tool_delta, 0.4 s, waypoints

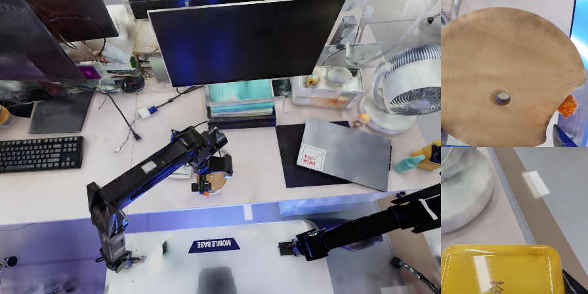R 775 768 320, 18 58 80, 97 3 -25, 86. L -78 770 238, -1 100 -2, 6 -2 -100, 79. Camera 890, -2 91 40, 100 2 0

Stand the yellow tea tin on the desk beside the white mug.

R499500500499500500482 L500500499500500500493
